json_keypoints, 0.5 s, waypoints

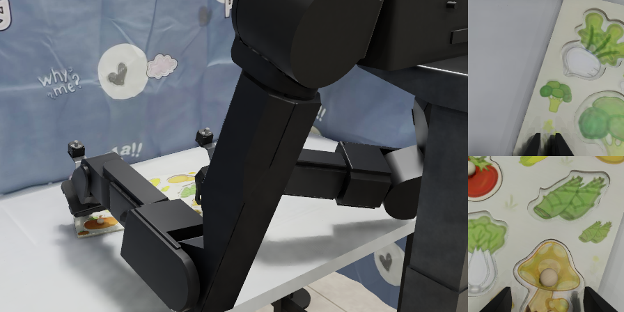R 410 54 30, 67 8 -74, 12 -99 0, 47. L 532 274 18, 69 -1 -72, -1 -100 0, 10. Camera -411 609 510, 74 -56 -37, -60 -80 0
{"right": {"points": [330.2, 44.3, 119.2, 406.0, 87.0, 30.1, 414.2, 20.8, 30.4]}, "left": {"points": [449.2, 274.9, 105.5, 531.8, 259.1, 18.6, 532.0, 288.6, 18.4]}}

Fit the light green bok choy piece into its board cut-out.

{"right": {"points": [331.6, 43.2, 128.5, 410.1, 87.4, 42.2, 418.7, 19.8, 42.3]}, "left": {"points": [447.6, 275.7, 99.7, 528.0, 259.1, 10.9, 528.2, 289.2, 10.5]}}
